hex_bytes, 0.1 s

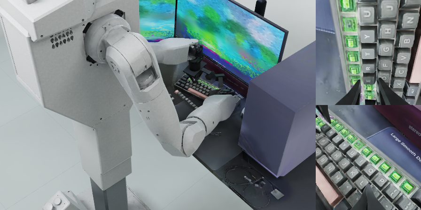R 278 1526 1617, -10 62 77, 99 1 12, 0. L 183 1518 1721, 9 99 12, -62 15 -77, 23. Base. Camera 1563, 0 70 71, 100 0 0

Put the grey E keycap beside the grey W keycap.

800800800800800800FFF80080D81E7F37FB807BEF800800800
